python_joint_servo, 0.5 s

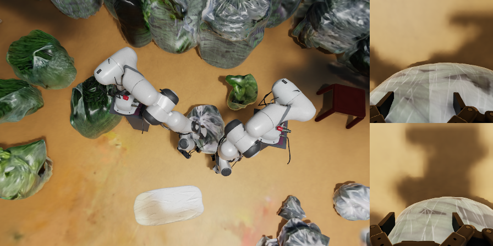R joints 138 91 0 -96 -61 152 -1, -185 -243 100, 52 8 -85, -32 94 -10, 88. L joints -123 88 14 -85 52 174 38, -173 -36 152, 24 -22 -95, 55 83 -6, 88. Camera -595 -11 1901, 32 5 -95, 20 -98 2
right.servo_j([2.405, 1.590, -0.007, -1.670, -1.057, 2.659, -0.024])
right.gripper.move(0.088)
left.servo_j([-2.147, 1.536, 0.241, -1.477, 0.912, 3.032, 0.656])
left.gripper.move(0.088)

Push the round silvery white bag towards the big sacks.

right.servo_j([2.429, 1.551, -0.138, -1.805, -1.135, 2.770, 0.079])
left.servo_j([-2.123, 1.520, 0.297, -1.523, 0.909, 2.989, 0.639])
